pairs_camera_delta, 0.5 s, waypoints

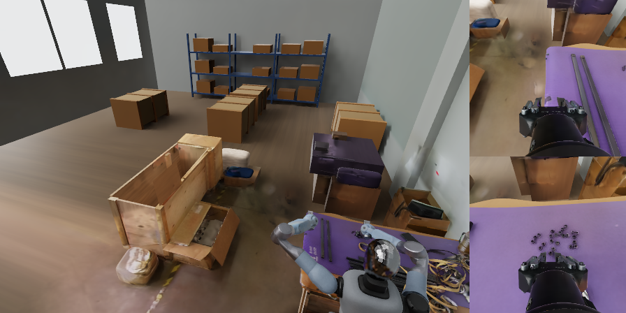R 1067 690 2000, 22 47 85, 92 19 -34, 22. L 603 602 1944, 18 46 87, 95 14 -27, 42. Camera 1565, 0 -88 -47

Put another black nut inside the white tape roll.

R: position x=+1 y=+6 z=+3 rotation rx=-0.1 ry=+0.1 rz=+0.0 grip=-3 | L: grip=+1
